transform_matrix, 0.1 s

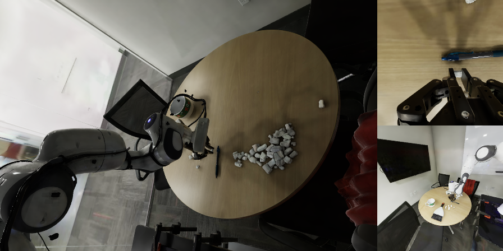R 553 -35 28, -2 0 -100, -100 7 2, 17. Camera 291 -615 741, 37 67 -64, 12 -72 -68
matrix: -0.072 -0.997 -0.017 0.553 -0.997 0.072 -0.001 -0.035 0.003 0.017 -1.000 0.028; gripper: 0.017

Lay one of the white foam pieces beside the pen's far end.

matrix: -0.053 -0.999 -0.006 0.556 -0.999 0.053 -0.005 -0.034 0.005 0.005 -1.000 0.017; gripper: 0.000
